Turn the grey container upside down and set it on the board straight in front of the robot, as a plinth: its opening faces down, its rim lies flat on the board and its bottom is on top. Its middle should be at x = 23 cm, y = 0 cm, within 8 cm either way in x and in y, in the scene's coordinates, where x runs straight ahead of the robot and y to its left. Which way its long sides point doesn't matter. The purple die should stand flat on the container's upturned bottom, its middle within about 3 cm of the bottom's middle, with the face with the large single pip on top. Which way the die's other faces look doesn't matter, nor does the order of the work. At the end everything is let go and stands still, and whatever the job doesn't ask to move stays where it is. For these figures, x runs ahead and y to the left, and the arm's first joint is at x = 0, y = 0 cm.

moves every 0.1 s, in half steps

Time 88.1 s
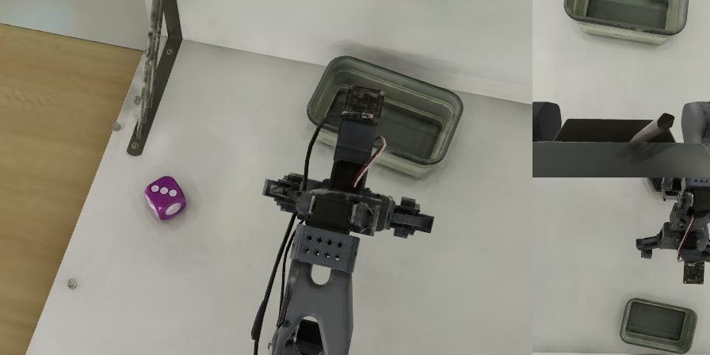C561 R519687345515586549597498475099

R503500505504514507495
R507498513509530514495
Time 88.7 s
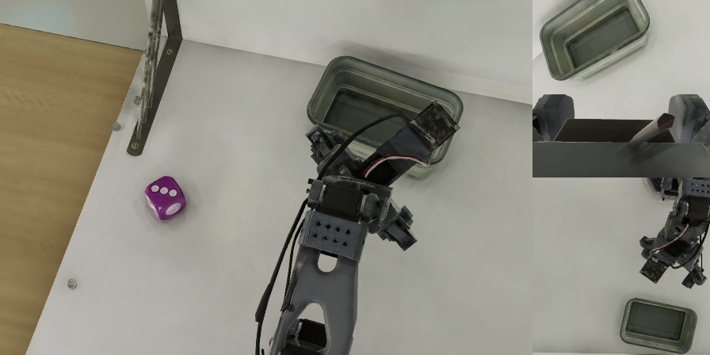C561 R524686352520581555557536426080

R535496539535594556473
R537494539537592555480
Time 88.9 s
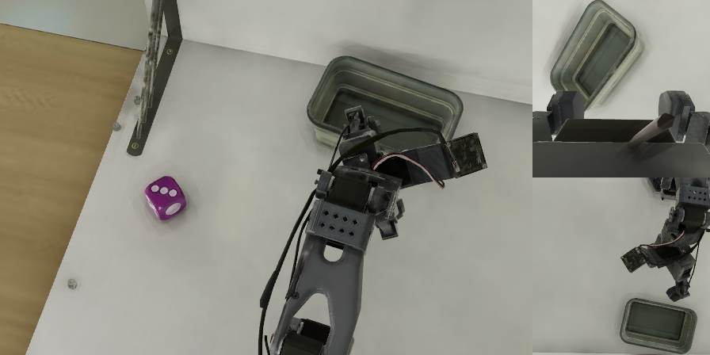C561 R528685356524578559520555419066

R539496538537590557477
R539500538540588559484
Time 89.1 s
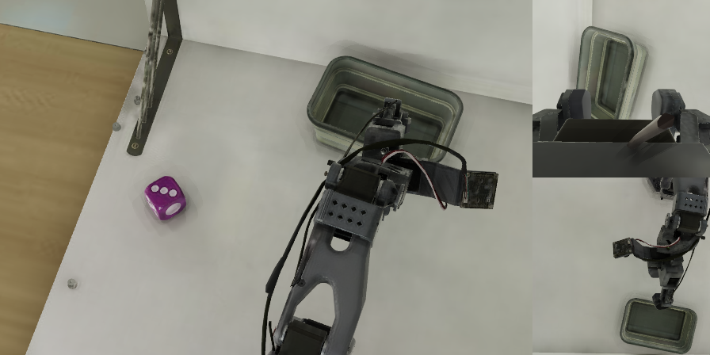C561 R531685360527574561480567428055

R541506536542586560487
R542510534542584560492
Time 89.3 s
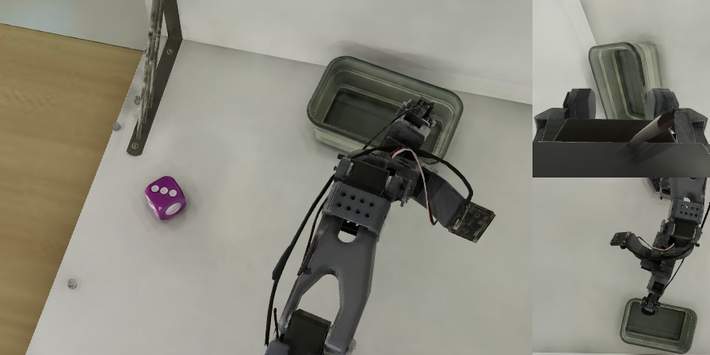C561 R536684364531570565445569452048

R542518532543580562495
R544520531545578564500
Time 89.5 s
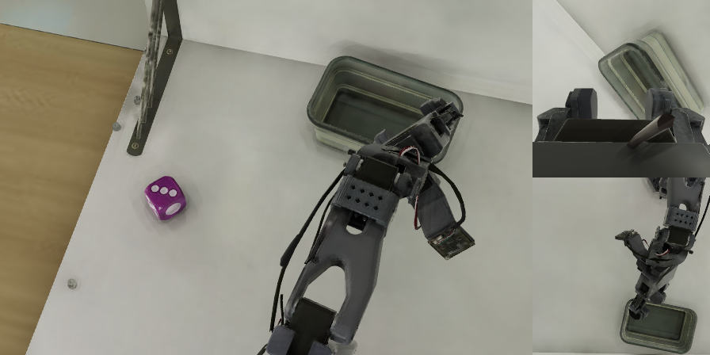C561 R540685368535565567420559484045

R545520529547576565500
R547524526548576567500
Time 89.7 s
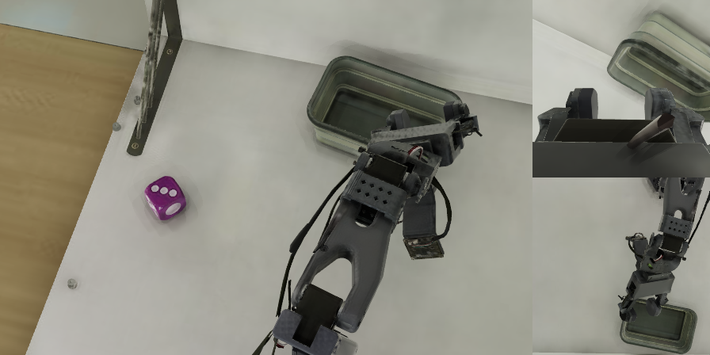C561 R545686371538561569409537518045

R545524525545568564500
R542522523544562560500
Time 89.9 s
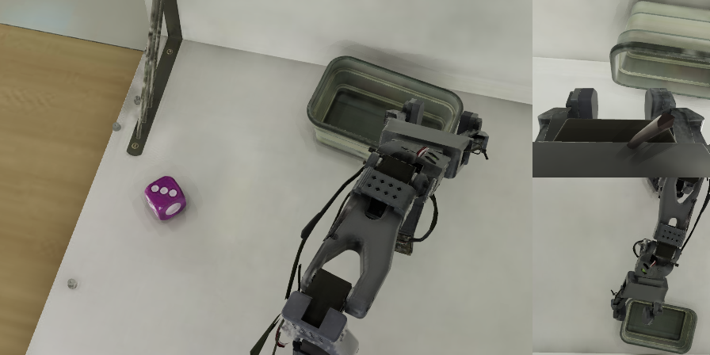C561 R549689373541560569411509545045

R532516515534544542500
R523510509520528526500
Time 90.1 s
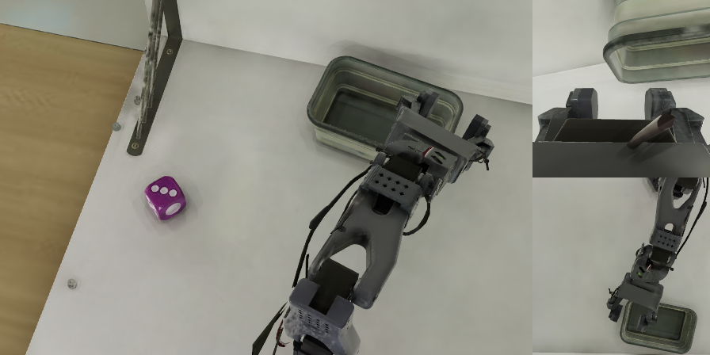C561 R551690374543558569418493556045

R513506505511516514500
R507504503505506503500
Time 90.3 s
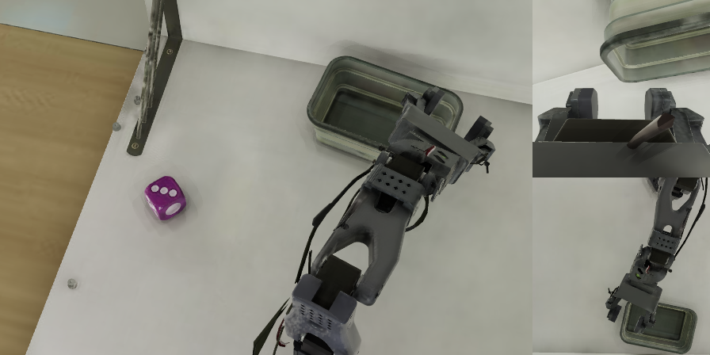C561 R552690375543557570420489559045

R504502501
R504504499
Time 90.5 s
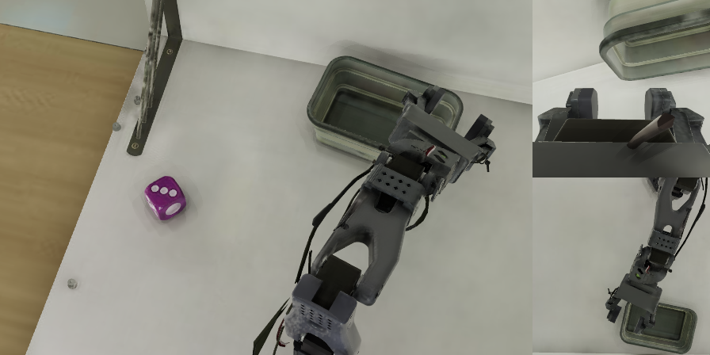C561 R552690375543557570420489559045

R504502501
R502502502
R504504499
R504504499
R502504502
R502504502
R504504499
R504502499
R504504499
R505516503
R505528505
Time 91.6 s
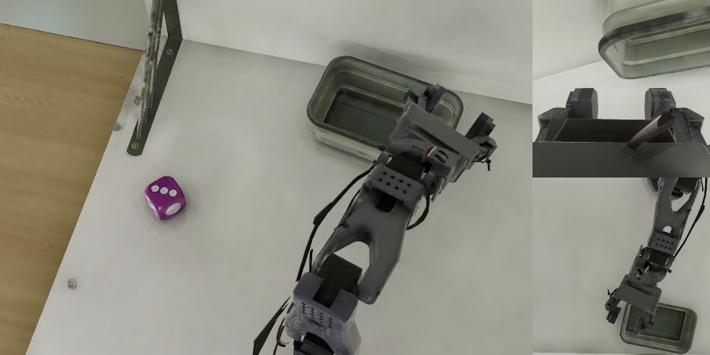C561 R553690376544555571420489558045

R506550507499502504500
R506568509
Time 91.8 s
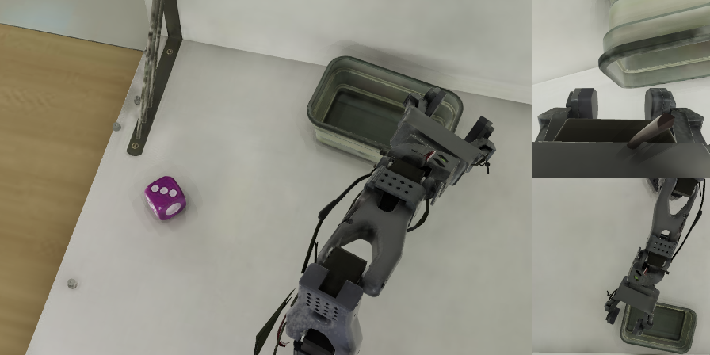C561 R553694377544555571420489558045

R503564505
R500554502
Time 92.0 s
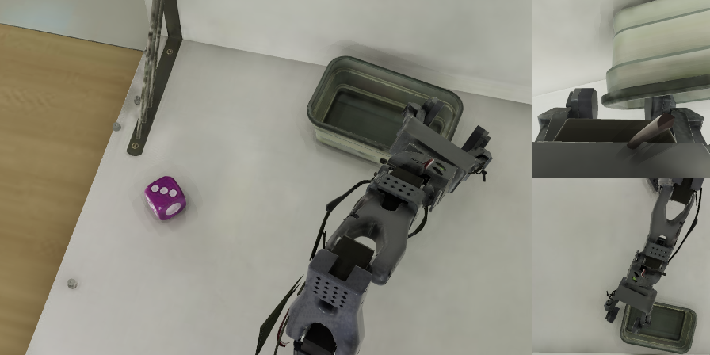C561 R554700378544556571420489559045

R500536502
R500526498
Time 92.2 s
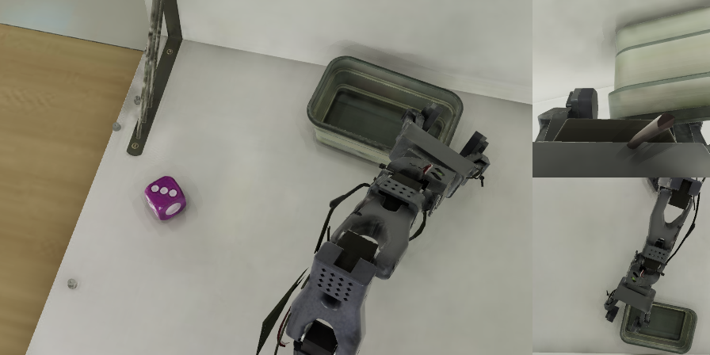C561 R554703378543556571420488559045

R500514498500502502460
R500510498500502502460
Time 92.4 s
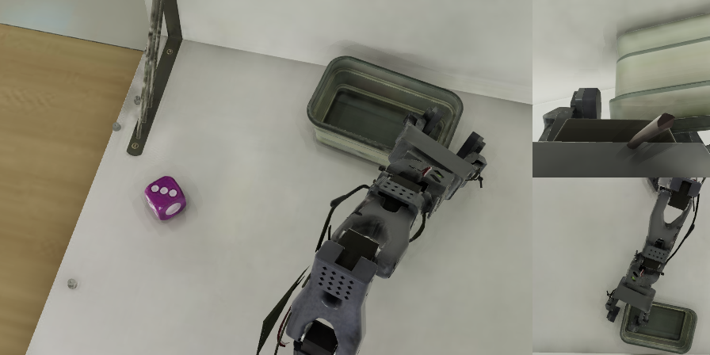C561 R554704378543556571420488559029

R500508500500502502462
R498506500500502502479
